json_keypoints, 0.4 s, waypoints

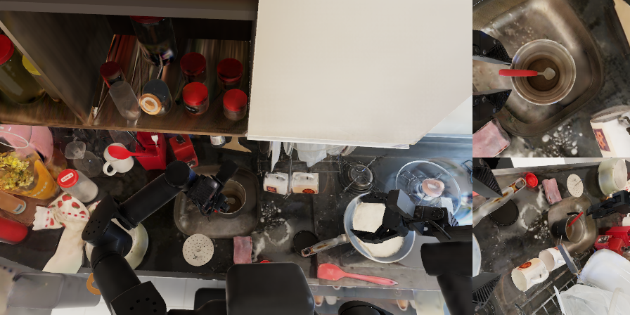R 329 -307 274, 24 59 -77, 93 -38 0, 103. L 390 121 118, 14 -11 -98, -54 -84 1, 38. Camera 74 54 1197, 43 1 -90, 5 -100 1
{"right": {"points": [300.0, -378.3, 366.4, 272.4, -283.7, 274.3, 386.2, -330.2, 274.5]}, "left": {"points": [373.7, 134.1, 236.0, 374.4, 97.0, 118.3, 406.1, 145.8, 117.5]}}

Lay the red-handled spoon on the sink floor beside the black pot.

{"right": {"points": [300.1, -378.4, 366.5, 272.5, -283.8, 274.4, 386.3, -330.4, 274.6]}, "left": {"points": [377.1, 135.9, 234.8, 376.8, 101.3, 116.3, 408.2, 149.7, 116.1]}}
